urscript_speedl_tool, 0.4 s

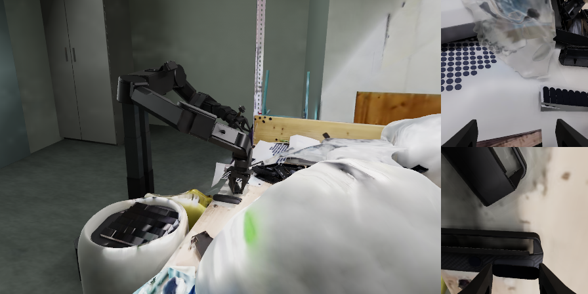R 72 746 1514, -12 98 -13, 94 7 -33, 35. L 139 661 2055, 66 50 -55, -64 0 -77, 59. Camera 795, 0 34 94, 100 0 0

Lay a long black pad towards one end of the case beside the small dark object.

speedl(in_tool([-0.005, 0.000, 0.008, 0.00, 0.00, 0.00]), a=5) # right
rq_move(178) # right
speedl(in_tool([0.000, 0.000, 0.000, 0.00, 0.00, 0.00]), a=5) # left
rq_move(102) # left
